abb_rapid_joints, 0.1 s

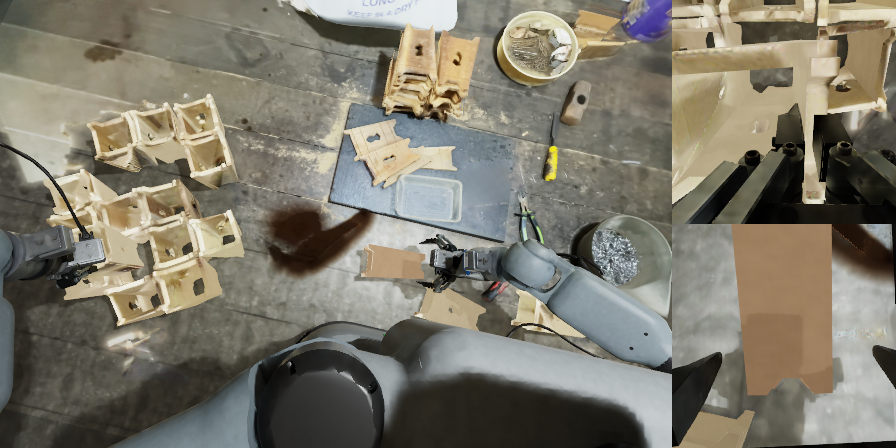R joints -46 48 -38 101 -3 -24 -37, 236 8 110, -2 55 -83, 99 11 6, 101. L joints 151 -37 -98 -86 3 -8 66, 53 713 295, 3 2 -100, -85 -52 -4, 7. Camera 86 226 1069, 21 2 -98, 21 -98 3
T_ROB_R: MoveAbsJ [-45.9,48.2,-37.9,101.5,-3.3,-24.3,-37.4], vmax, fine, tool0;
T_ROB_R: g_MoveTo 100.9;
T_ROB_L: MoveAbsJ [151.1,-36.9,-97.9,-86.1,3.0,-8.1,66.2], vmax, fine, tool0;
T_ROB_L: g_MoveTo 7.0;

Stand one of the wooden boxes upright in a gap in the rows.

T_ROB_R: MoveAbsJ [-46.1,50.3,-39.1,100.5,-4.8,-25.9,-36.4], vmax, fine, tool0;
T_ROB_R: g_MoveTo 101.4;
T_ROB_L: MoveAbsJ [148.9,-34.9,-91.7,-83.3,3.5,-8.4,62.0], vmax, fine, tool0;
T_ROB_L: g_MoveTo 0.0;
